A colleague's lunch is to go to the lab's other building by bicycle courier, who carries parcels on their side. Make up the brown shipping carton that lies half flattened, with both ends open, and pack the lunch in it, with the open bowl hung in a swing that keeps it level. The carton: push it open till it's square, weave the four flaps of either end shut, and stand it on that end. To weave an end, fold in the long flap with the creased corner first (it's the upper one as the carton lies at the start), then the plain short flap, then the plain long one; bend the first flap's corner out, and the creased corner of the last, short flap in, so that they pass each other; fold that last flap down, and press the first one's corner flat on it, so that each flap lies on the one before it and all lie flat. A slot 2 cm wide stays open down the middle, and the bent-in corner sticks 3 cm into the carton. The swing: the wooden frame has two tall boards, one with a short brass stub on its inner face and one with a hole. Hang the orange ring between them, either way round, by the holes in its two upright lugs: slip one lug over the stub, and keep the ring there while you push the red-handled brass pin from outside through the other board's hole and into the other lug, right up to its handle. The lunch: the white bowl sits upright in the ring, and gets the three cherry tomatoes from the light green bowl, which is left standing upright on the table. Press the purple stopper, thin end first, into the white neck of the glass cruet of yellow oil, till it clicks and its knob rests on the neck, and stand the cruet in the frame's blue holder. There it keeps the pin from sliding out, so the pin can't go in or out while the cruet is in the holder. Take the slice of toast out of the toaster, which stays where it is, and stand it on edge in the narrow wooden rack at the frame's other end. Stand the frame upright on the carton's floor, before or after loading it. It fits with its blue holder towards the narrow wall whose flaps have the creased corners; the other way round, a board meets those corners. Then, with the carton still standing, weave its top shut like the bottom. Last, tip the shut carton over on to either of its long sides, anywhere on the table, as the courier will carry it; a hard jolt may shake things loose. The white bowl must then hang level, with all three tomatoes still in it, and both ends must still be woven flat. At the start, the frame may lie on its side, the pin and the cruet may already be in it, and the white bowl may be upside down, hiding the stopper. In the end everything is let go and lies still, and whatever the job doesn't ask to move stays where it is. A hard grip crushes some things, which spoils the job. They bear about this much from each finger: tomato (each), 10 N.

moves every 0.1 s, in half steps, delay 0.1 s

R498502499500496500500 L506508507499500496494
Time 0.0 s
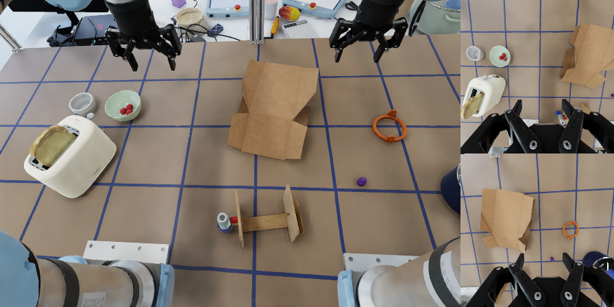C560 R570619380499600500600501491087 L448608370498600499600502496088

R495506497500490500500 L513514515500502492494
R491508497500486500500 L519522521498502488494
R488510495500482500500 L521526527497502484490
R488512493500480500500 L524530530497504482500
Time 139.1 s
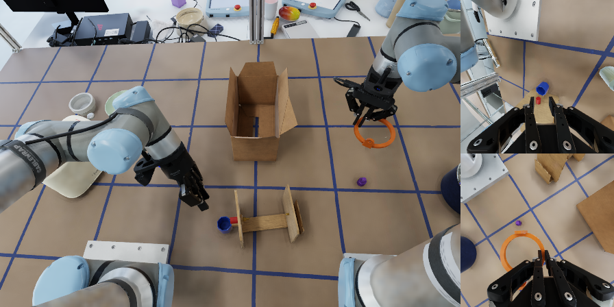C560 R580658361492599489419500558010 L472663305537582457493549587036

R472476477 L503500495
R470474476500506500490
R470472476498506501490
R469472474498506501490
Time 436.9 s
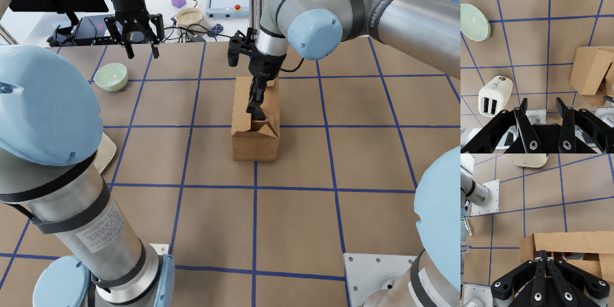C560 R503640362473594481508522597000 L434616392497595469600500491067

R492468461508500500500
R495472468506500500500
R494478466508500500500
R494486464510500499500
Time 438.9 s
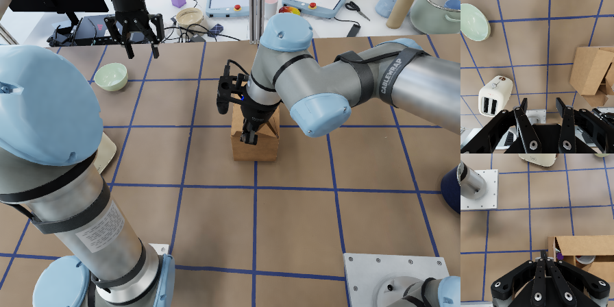C560 R498644341474597501508501600000 L434616392497595469600500491067

R501530510
R502514522
R503498532
R504488541
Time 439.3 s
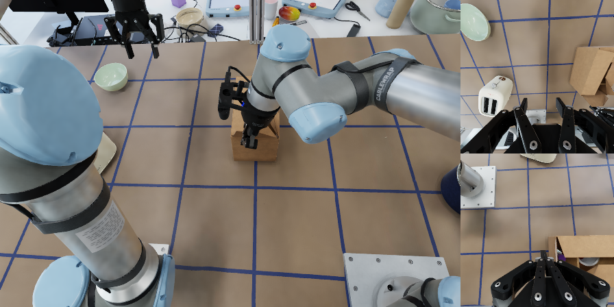C560 R499648342475597501508501600000 L434616392497595469600500491067

R503480545
R503482539
R504484541
R504486543
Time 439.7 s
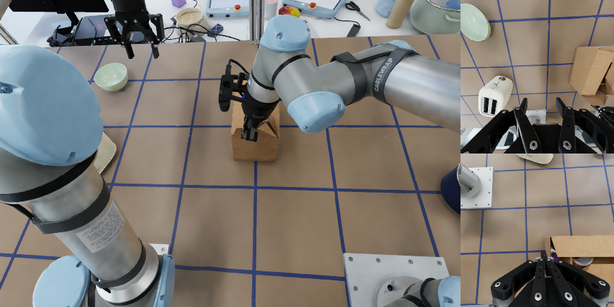C560 R499646347474597501508501600000 L434616392497595469600500491067

R506488546
R503492539
R504496541
R504502543
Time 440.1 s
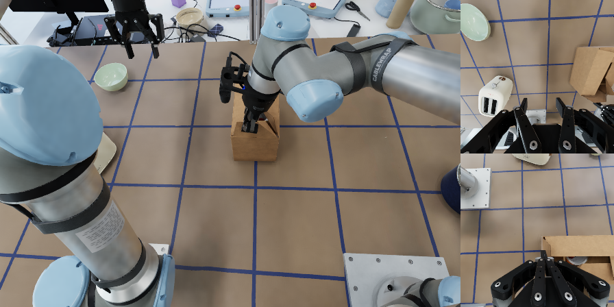C560 R499645352474597501508501600000 L434616392497595469600500491067

R504504541
R504510543
R504514543
R505514536
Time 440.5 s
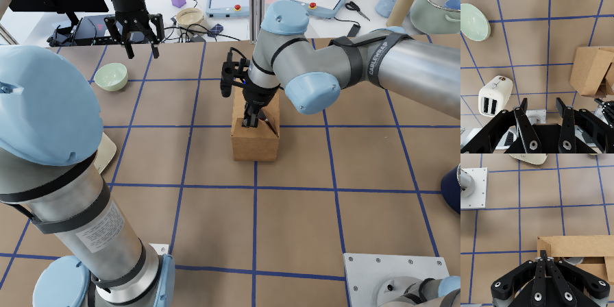C560 R500646357475597501508501600000 L434616392497595469600500491067

R504520534
R503524532
R502524529
R504530526
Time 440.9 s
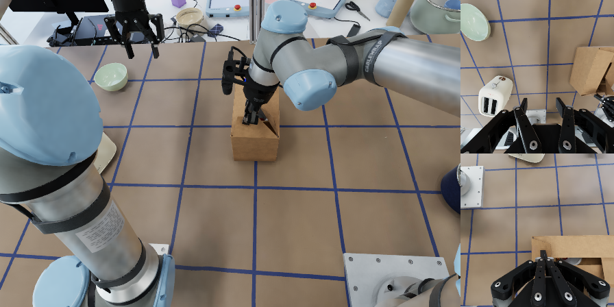C560 R500649360474597501508501600000 L434616392497595469600500491067

R502534522
R503534518
R506516513
R511496509
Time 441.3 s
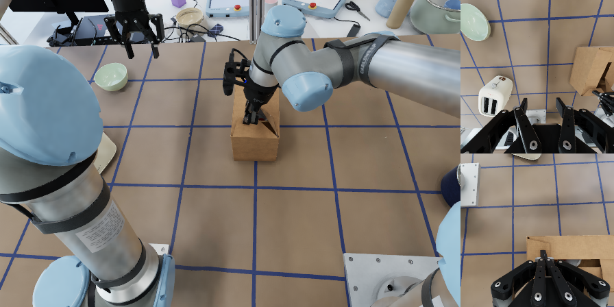C560 R500653363474597501508501600000 L434616392497595469600500491067

R514476506
R516464504
R516452506
R516448504
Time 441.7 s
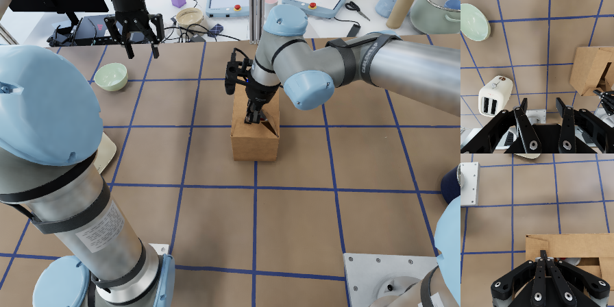C560 R502651363475597501508501600000 L434616392497595469600500491067

R516448506
R516448504
R525456505
R531462505
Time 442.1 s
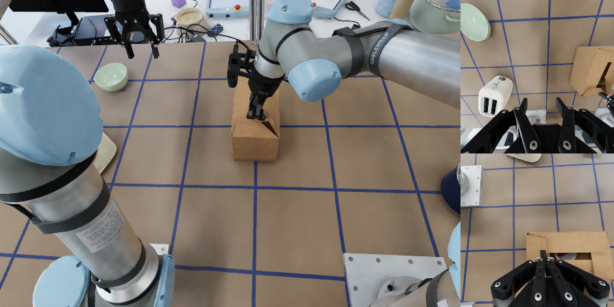C560 R504646363475597501508501600000 L434616392497595469600500491067

R539468505
R543472506
R545474505
R547476505
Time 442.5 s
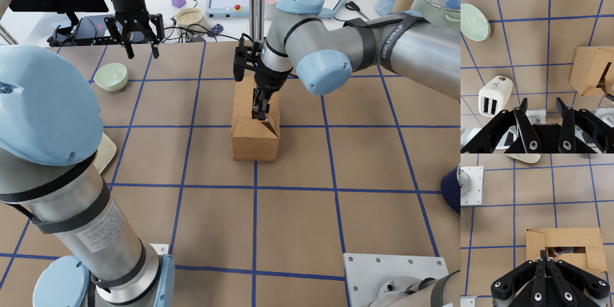C560 R508642364474597501508501600000 L434616392497595469600500491067

R547478505
R540480503
R542488502
R542496502
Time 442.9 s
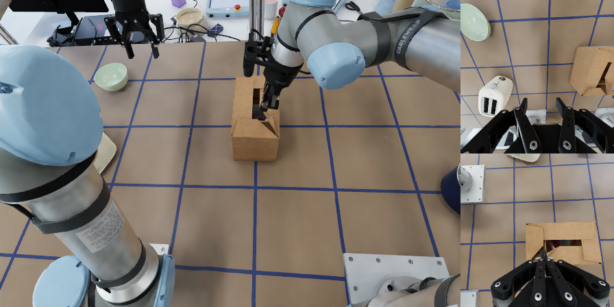C560 R513640364474597501508501600000 L434616392497595469600500491067

R545502503
R547506505
R547508505
R549510504
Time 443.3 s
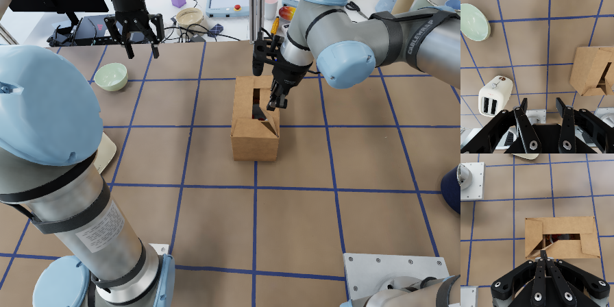C560 R518641365474597501508501600000 L434616392497595469600500491067

R543508504
R532516503
R520526503
R511534501
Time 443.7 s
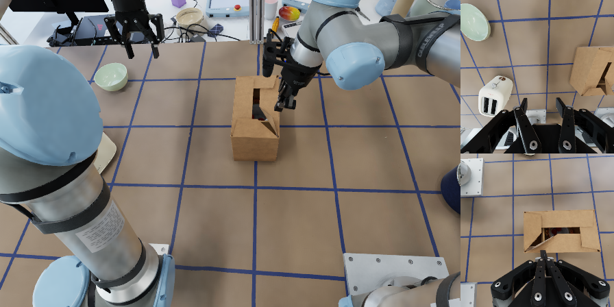C560 R523643365474597501508501600000 L434616392497595469600500491067

R507540502
R504546501
R502538501
R491524497
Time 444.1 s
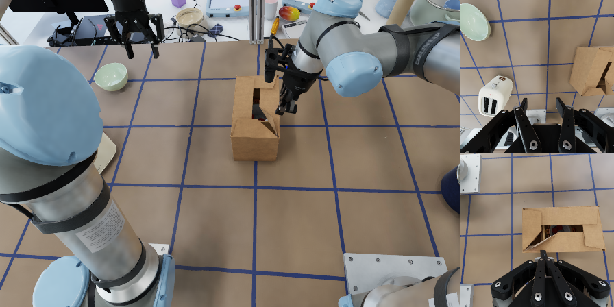C560 R524648365474597501508501600000 L434616392497595469600500491067

R481510491
R469500488
R464494484
R459494483
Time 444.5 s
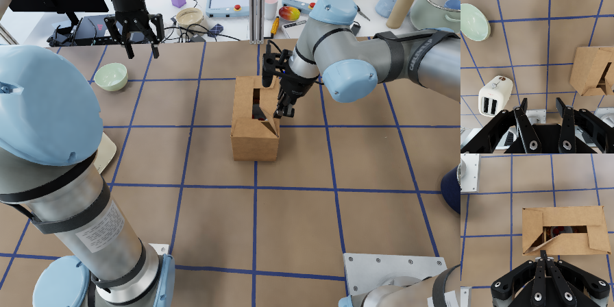C560 R521649364474597501508501600000 L434616392497595469600500491067

R457496483
R465498488
R467506489
R467512489
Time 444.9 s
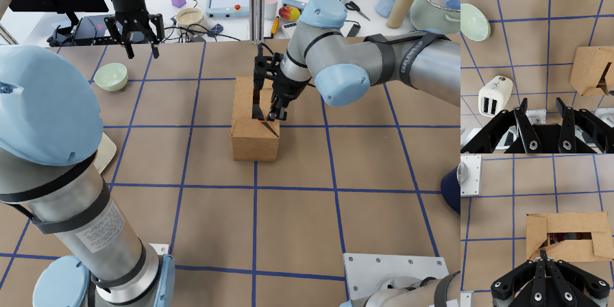C560 R516649362474597501508501600000 L434616392497595469600500491067

R474512491
R476522490
R479528492
R484528494
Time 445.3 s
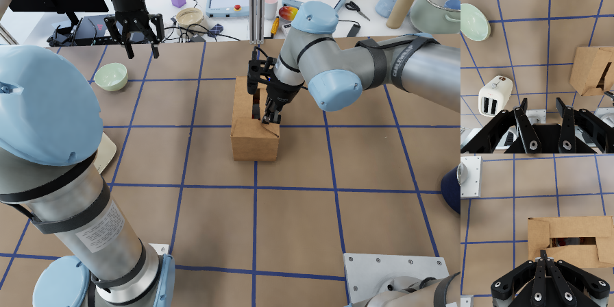C560 R513651361474597501508501600000 L434616392497595469600500491067

R488526495
R493518498
R498514499
R498508501
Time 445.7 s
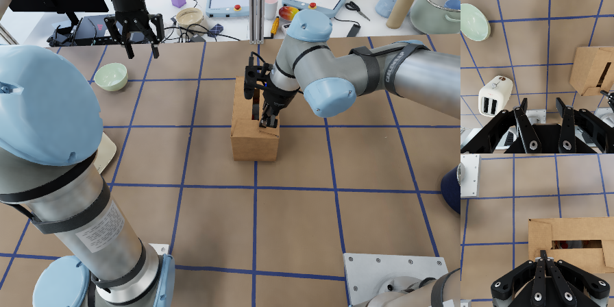C560 R512654360474597502508501600000 L434616392497595469600500491067

R500506500
hold
hold
R500490500
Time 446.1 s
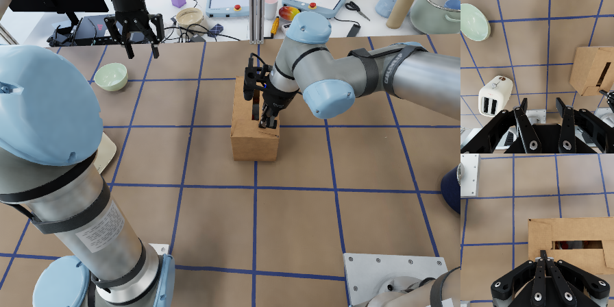C560 R512655360474597502508500600000 L434616392497595469600500491067

R502478499
R502466499
R500454500
R501448502
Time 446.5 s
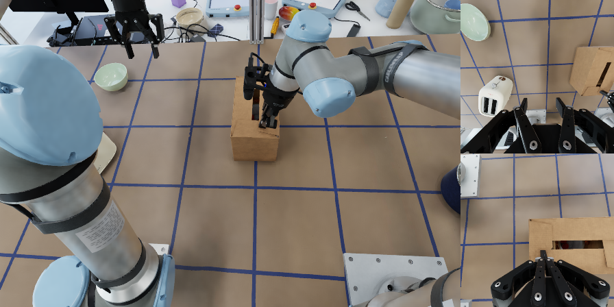C560 R512653360474597501508501600000 L434616392497595469600500491067

R501446502
R501452502
R501452502
R501450502
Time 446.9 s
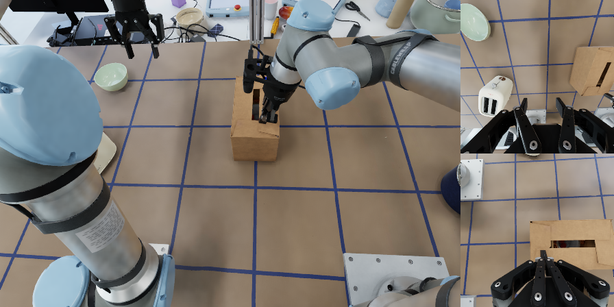C560 R512647360474597501508501600000 L434616392497595469600500491067

R501448502
R501446502
R501444502
R501444502
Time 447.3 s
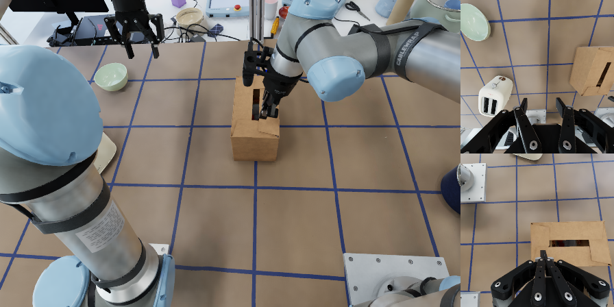C560 R512642360474597501508501600000 L434616392497595469600500491067

R501452502
R501464502
R501476502
R501484502
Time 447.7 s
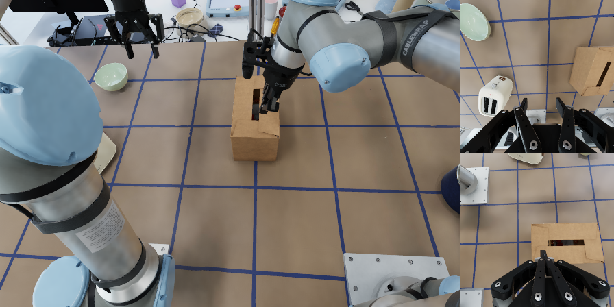C560 R512637360474597501508501600000 L434616392497595469600500491067

R501488502
R500492500
R500496500
hold
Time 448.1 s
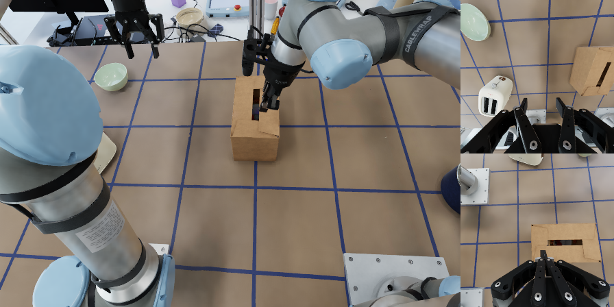C560 R512636360474597502508501600000 L434616392497595469600500491067

hold
hold
hold
R511498503500500500514
R522494504
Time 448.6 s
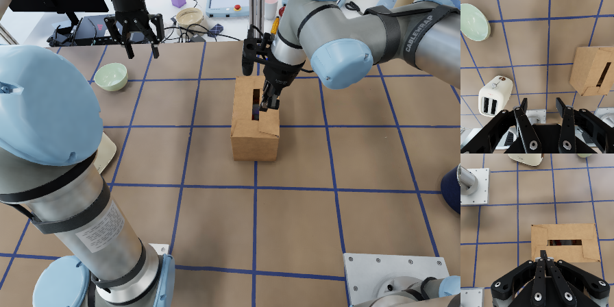C560 R512635360474597502508500600000 L434616392497595469600500491067

R533490505
R542488506
R545486505500500500493
R546486507500500500490
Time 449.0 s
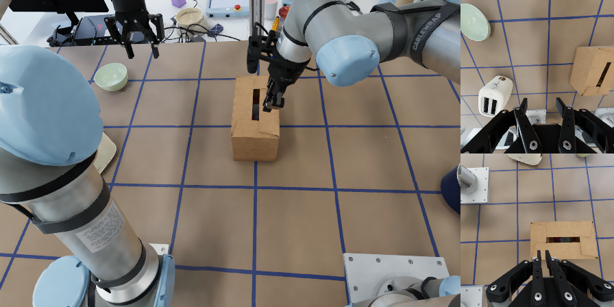C560 R515634361474597502508500600014 L434616392497595469600500491067

R548484507500500500490
R537488506500500500490
R539488505500500500504
R539488505
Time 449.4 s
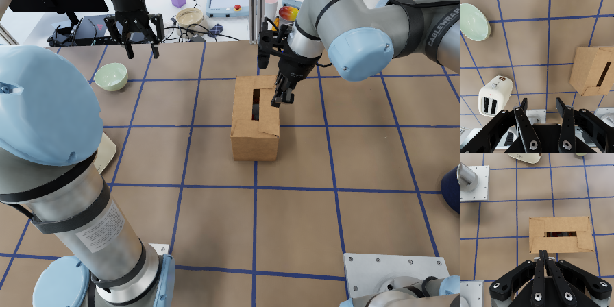C560 R521632362475597502508500600004 L434616392497595469600500491067

R541486504
R543486506
R545484505
R546484507
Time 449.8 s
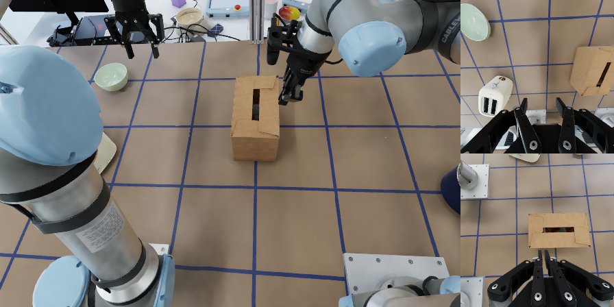C560 R526631362475597502508500600010 L434616392497595469600500491067

R546482507
R538486508
R538486508 L512504498
R538486508 L525508499
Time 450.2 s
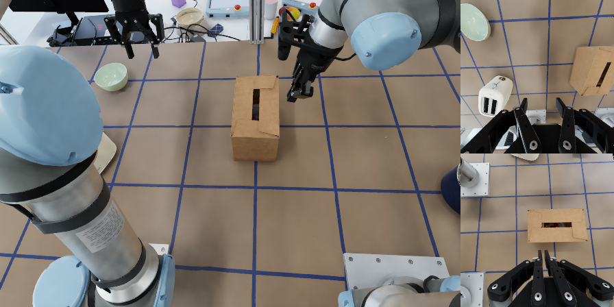C560 R531629363475597502508500600010 L434616392497595469600500491067

R540484507 L535510498
R544482508 L544514499
R544482508 L546516499
R546482507 L548516500
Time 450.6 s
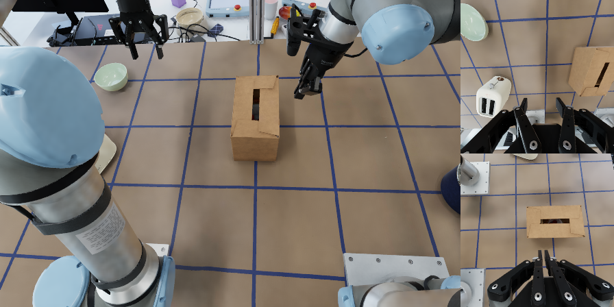C560 R535627364475597502508500600010 L438617392497595470600500491067

R546482507 L548516500
R538486508 L542514500
R538486508500500500508 L542514500
R540484507500500500508 L542514500
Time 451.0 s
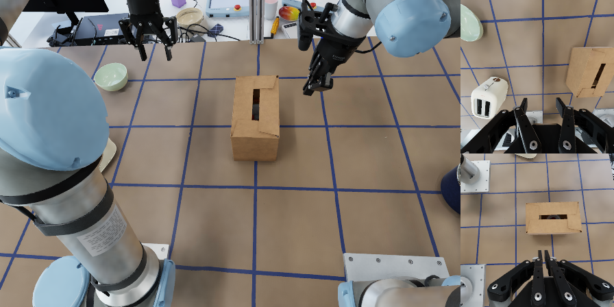C560 R541625365475597502508500600010 L444618392497595469600500491067

R542484508500500500508 L546514499
R544482508498500501508 L548514498
R544482508 L548514500
R546482507 L548514500
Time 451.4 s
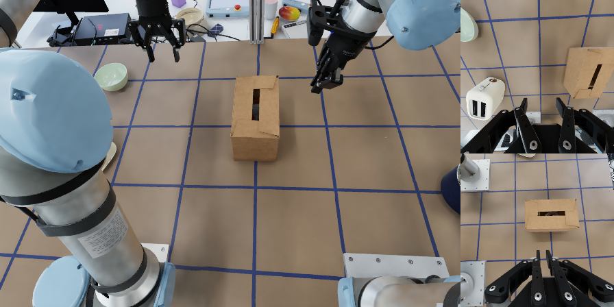C560 R545624366475597502508500600018 L449620392497595469600500491067

R546482507 L548514500
R538486508 L542512500
R538486508 L542512500
R540484507 L542512502
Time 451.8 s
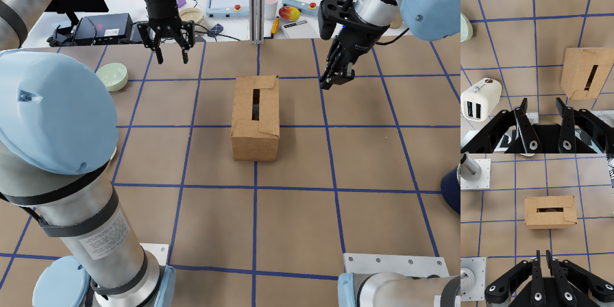C560 R551622367475597502508501600018 L454621392497595469600500491067

R542484508 L546514501
R544482508 L548514500
R544482508 L548514500
R544482508 L548514500
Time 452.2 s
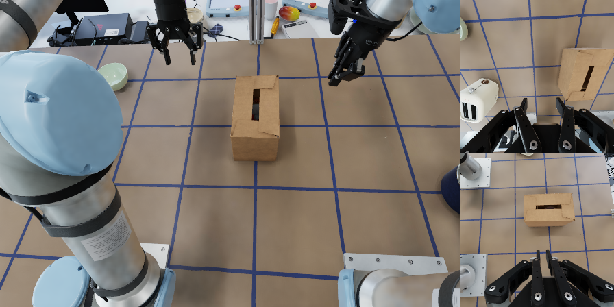C560 R555620368474597502508501600018 L459623392497595469600500491067

R546482507 L548514500
R538486508 L542512502
R540486507500500500508 L542512502
R540484507500500500508 L542512502
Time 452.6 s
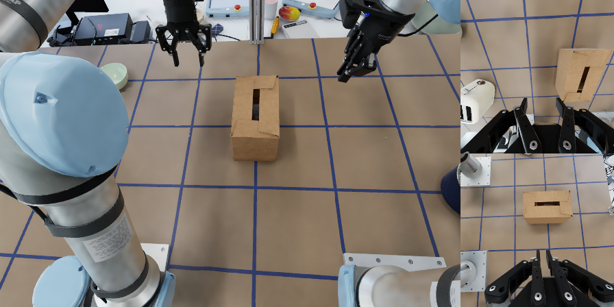C560 R560618368474597502508501600018 L465624392497595469600500491067

R542484506500500500508 L546514501
R544484508500500500508 L548514500
R544484508 L548514500
R546484507 L550514500
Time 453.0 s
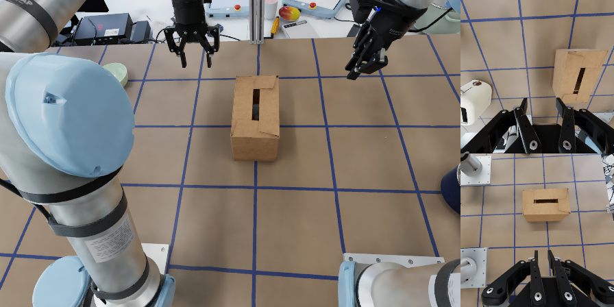C560 R565616369475597502508500600026 L470626392497595469600500491067

R546484507 L550514500
R540486507 L542512500
R540486507 L542512500
R540488507 L542512500
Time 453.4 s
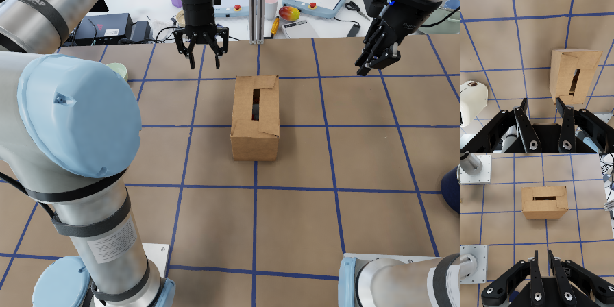C560 R570614370475597502509500600026 L475628391497595469600500491067

R542486508 L544514501
R544486508 L548514500
R547486509 L548514500
R547486509 L550514500
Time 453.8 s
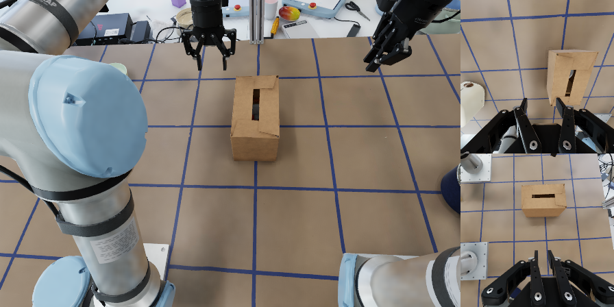C560 R575612371475597502509500600026 L480629391497595469600500491067

R547486509 L550514500
R540488507 L542512500
R528490504 L542512500
R518494503 L542512500
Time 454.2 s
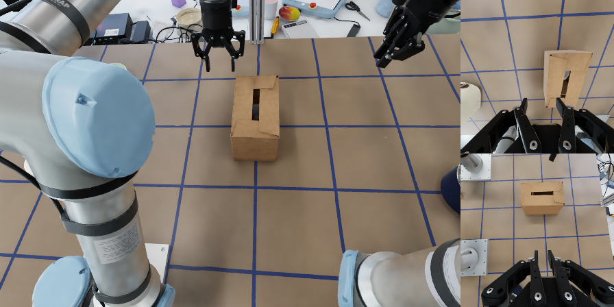C560 R580611372475597502509500600026 L486631391497595469600500491067

R509498502 L546514501
R504500501 L548514500
L548514500
L550514500
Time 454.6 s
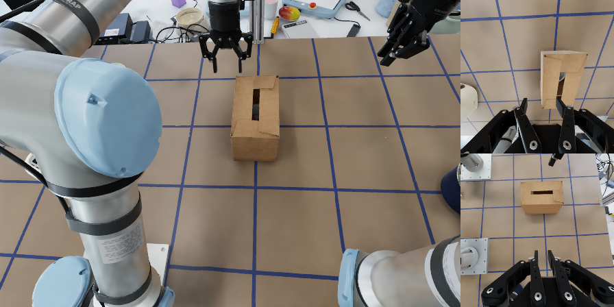C560 R581610372475597502508500600026 L491632391497595469600500491067

L550514500500498500500
L542512500
L542512500
L542512500
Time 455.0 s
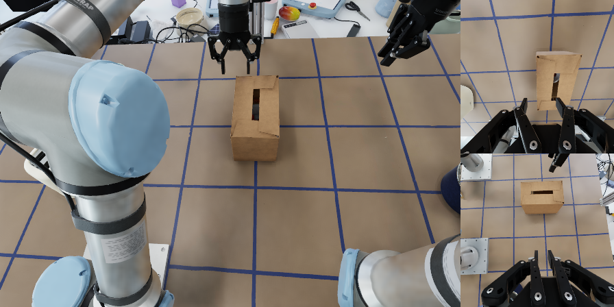C560 R582611372474597502508501600026 L496634391497595469600500492067

L546514501
L548514500
L550514500
L550514500
